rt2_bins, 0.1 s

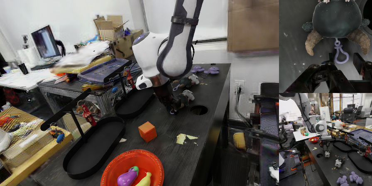R 507 -2 17, -11 -20 -97, -92 39 2, 40. Camera 243 539 449, 54 -70 -46, -84 -50 -22

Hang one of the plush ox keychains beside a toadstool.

0 128 128 128 128 128 128 139
